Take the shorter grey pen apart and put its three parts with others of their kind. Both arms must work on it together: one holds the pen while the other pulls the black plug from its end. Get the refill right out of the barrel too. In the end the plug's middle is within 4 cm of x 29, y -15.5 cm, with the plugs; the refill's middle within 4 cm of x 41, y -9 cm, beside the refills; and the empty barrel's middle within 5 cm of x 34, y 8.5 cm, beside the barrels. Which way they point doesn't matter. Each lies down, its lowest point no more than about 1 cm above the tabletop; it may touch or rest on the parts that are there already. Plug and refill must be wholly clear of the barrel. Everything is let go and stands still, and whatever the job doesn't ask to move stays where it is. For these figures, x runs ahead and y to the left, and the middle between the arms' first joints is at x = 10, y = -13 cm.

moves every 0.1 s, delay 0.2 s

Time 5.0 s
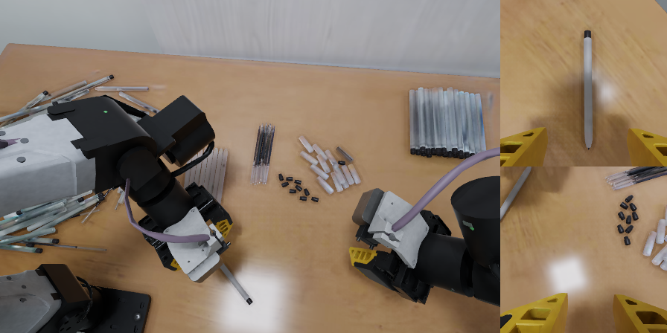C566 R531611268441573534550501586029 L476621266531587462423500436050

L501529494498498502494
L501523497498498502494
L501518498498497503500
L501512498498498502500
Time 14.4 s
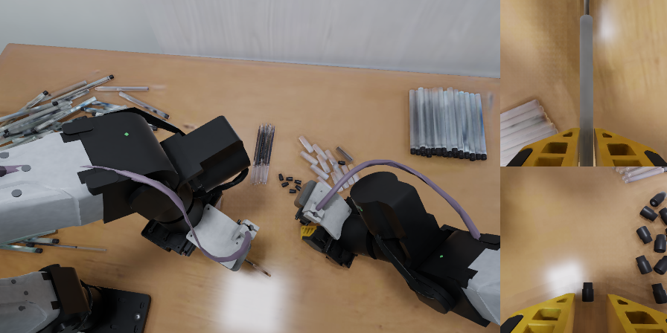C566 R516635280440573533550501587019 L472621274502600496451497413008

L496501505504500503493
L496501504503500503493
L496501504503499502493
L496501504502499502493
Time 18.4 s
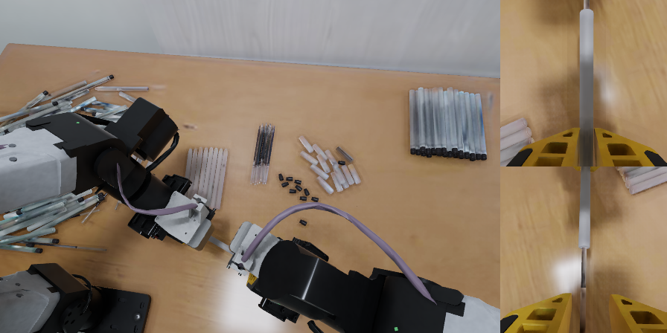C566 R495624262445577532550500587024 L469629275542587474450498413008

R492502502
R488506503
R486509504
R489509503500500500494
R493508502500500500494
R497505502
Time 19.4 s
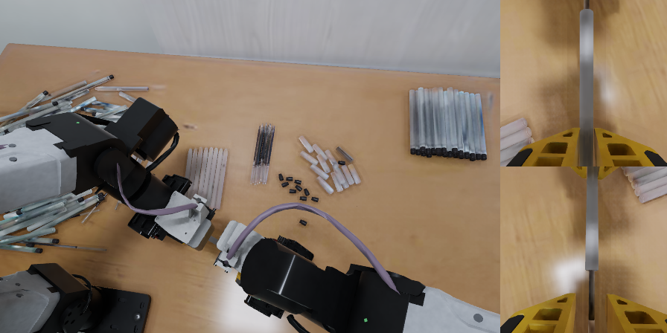C566 R491627263445577532550500587018 L469629275542587474450498413008

hold
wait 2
R499501500500500500481
R500501500500500500481
R500500500
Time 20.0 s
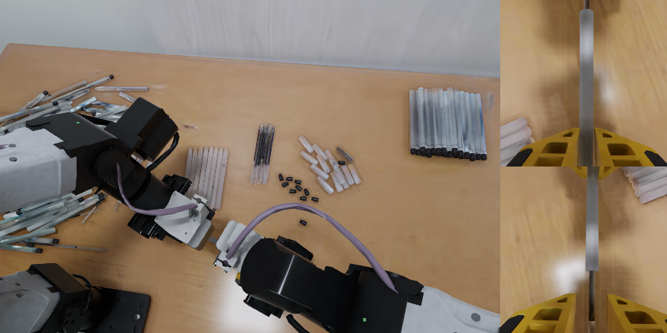C566 R490627263445577532550500587011 L469629275542587474450498413008

hold
R502500499 L499500502
R504500497 L496500503
R510499494 L491501506
R515499490 L486501509
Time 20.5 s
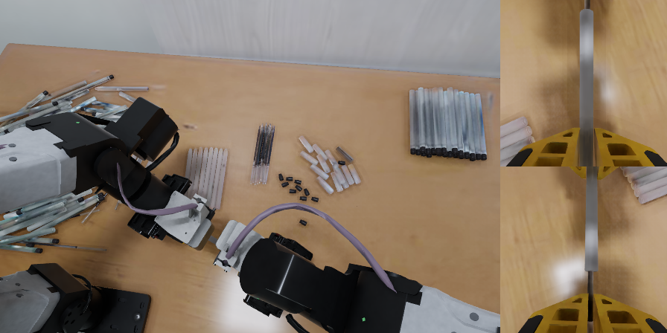C566 R490627263445577532550500587002 L469629275542587474450498413008

R522499486 L483502511
R526500483 L480503512
R523501484 L483504510
R518502486 L487504507502503500494
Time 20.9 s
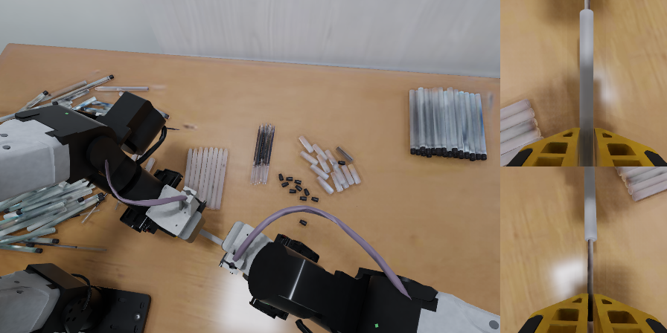C566 R493626263445576534551499586002 L465629278543586474452498412008

R513503488 L492503504502503500494
R510504490 L494503501
R509505492 L496502500
R510506493498499498499 L497502499
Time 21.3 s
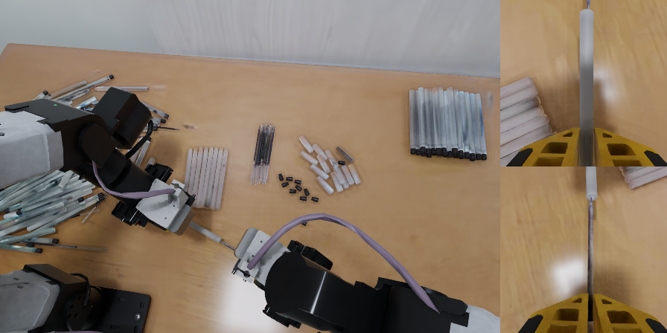C566 R496625261444576534551499586002 L462629280543587475452499412008

R510507493498499498499 L498502499
R510506493498499498499 L498502499
R507505494 L498502499
R504503496 L499501499
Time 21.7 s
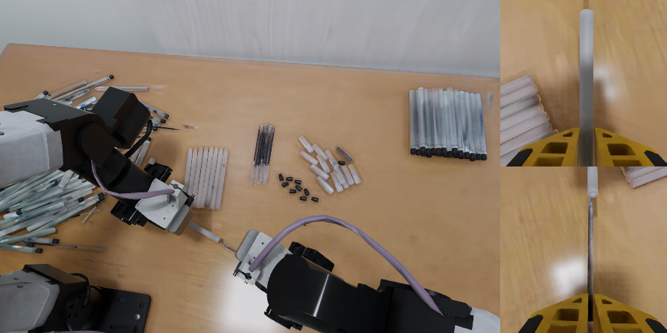C566 R497625260445576534551499586002 L462629281543587475451500413008

R502502497
R501501498
hold
hold
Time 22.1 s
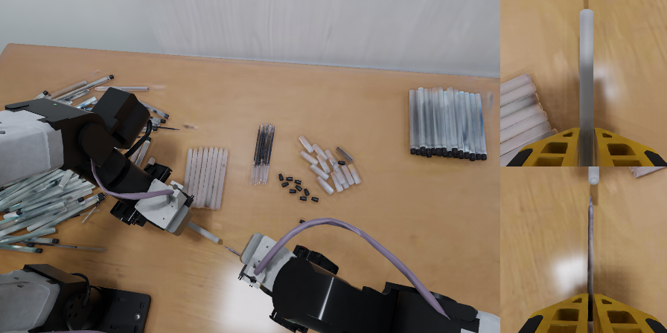C566 R499626259445577532550499587002 L461630281543587475450500413008

R501499506500504500499 L499499501499494500494
R502498512500508500499 L498498503500488501494
R503497526500517501499 L496496507500474501494
R504494540501525501499 L494495509500462502494
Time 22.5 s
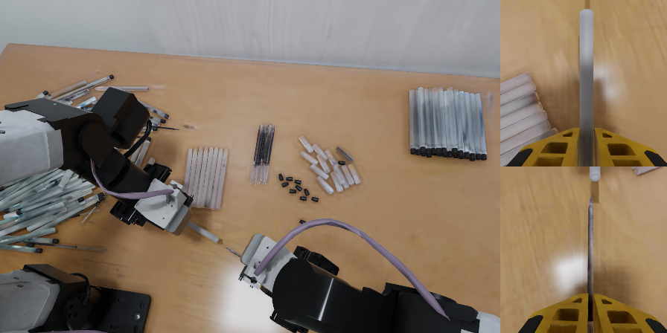C566 R499626258445577532551500586002 L461630281543587476452499412008

R505492558502536501499 L492496510497450502494
R506490570504544501499 L490498510495442502494
R508490576505549502499 L488500511493436502494
R510491578505552502499 L487501512491434502494
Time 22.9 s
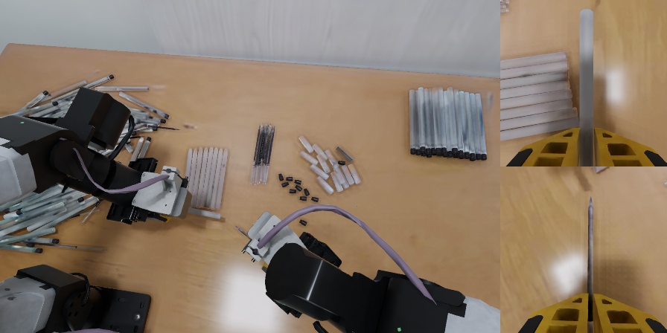C566 R501626267455579542569501573002 L460627286548588497484505401008

R512493575505550502499 L486504512491433501494
R511493572507549503499 L485506513491432501494
R511495566507544502499 L484508513492434501494
R511498561507542502499 L483509514494436501494
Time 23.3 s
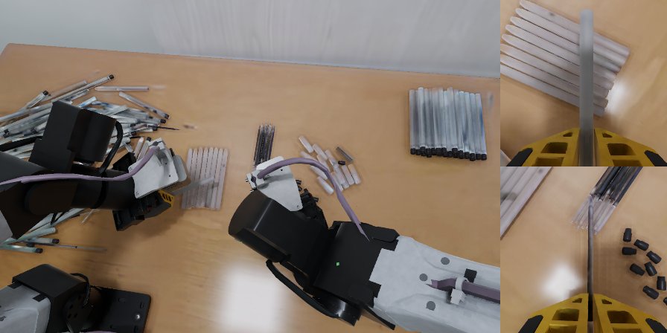C566 R503626287481579558594498533002 L458625291541588522543503410008

R511501555508537502499 L482510513496441501494
R510504550508533502499 L482512513497445501494
R509509540507526502499 L484515512499452501494
R508513533507521501499 L487516512501457500494
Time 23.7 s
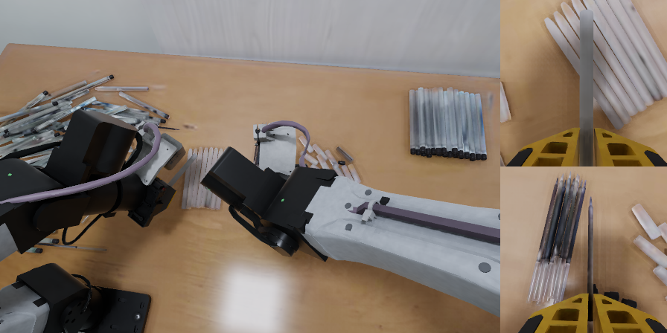C566 R505628303505578562600497496002 L455627294523591534584499446008

R507514524506514500499 L489518509502468500494
R506514519505510499499 L490521505502477500494
R505510516504507499499 L491520500501486501494
R503507516505505499499 L493517497501491502494
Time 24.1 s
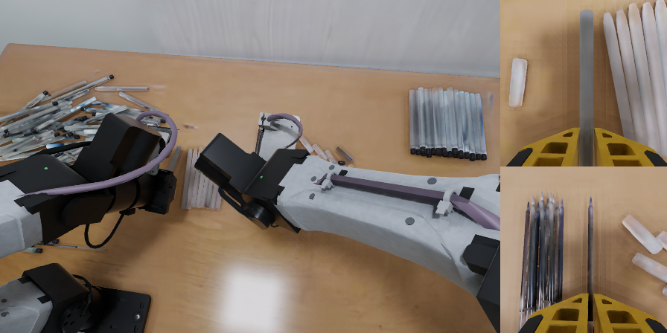C566 R506632309515577562598498479002 L453632298509592539598499480008

R503503516505504500499 L495510498501494501493
R504501515504504499499 L495506498501496501494
R506502513504504498499 L495504498501497501494
R505502513503504498499 L496504498502497501494
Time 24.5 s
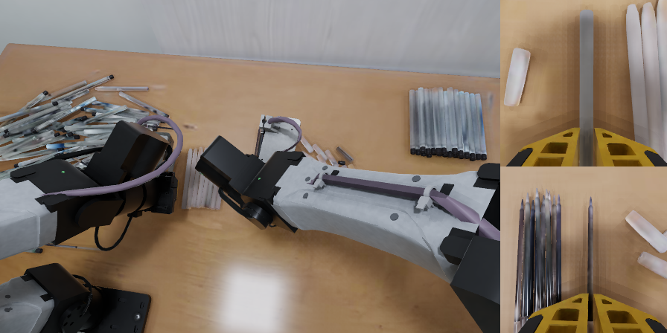C566 R506634310515577562597499477002 L452636298506592539599499488008

R505502513503504498499 L496504498502497501493
R505502513503504498499 L496504498501497501493
R505501510503503498499 L496503498
R502498507503502499499 L497503498
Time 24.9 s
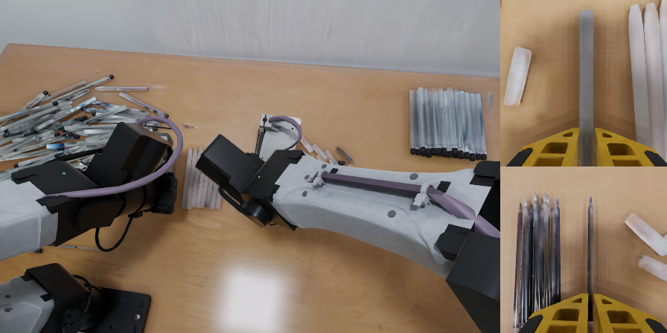C566 R506635311517576563597499475002 L451636298505591540599499489008

R500498504 L498503498
R499499503 L498502498
L498502498
L499502498
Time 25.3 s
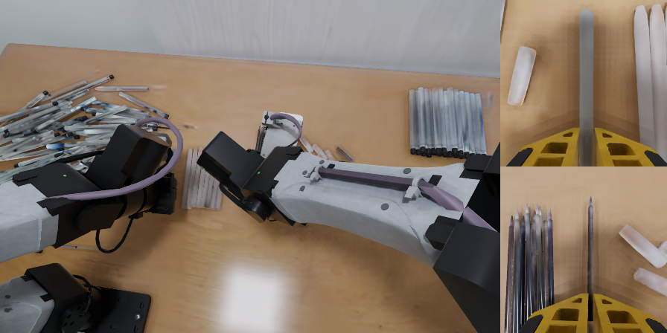C566 R507635313519574564596498473002 L451636299504591541600500491008

L499502498
L499502498
L499502498
L499501498
L499501498
L500501498
hold
R499500499499499500514 L500501499500500500514
R499500499499499500514 L500501499500500500514
R499500499499499500509 L501500500500501500510
L502500500
